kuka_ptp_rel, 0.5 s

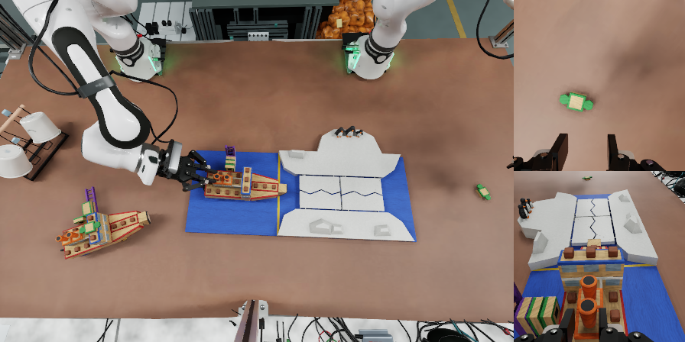R joints 8 25 15 -113 75 136 -123, 577 -126 177, 5 82 -57, 100 -7 0, 26. L joints 26 23 4 -103 -1 126 85, 559 853 173, -1 0 -100, -82 -57 0, 40. Camera 826 30 936, -33 -2 -94, 0 100 -2

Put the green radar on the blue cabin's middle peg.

R: PTP_REL {A1 -3.00, A2 -4.46, A3 -0.76, A4 -2.96, A5 -2.77, A6 -3.29, A7 1.41}
R: GRIP(26.4)
L: PTP_REL {A1 -4.27, A2 5.96, A3 1.14, A4 1.62, A5 9.61, A6 4.88, A7 -1.92}
L: GRIP(89.3)
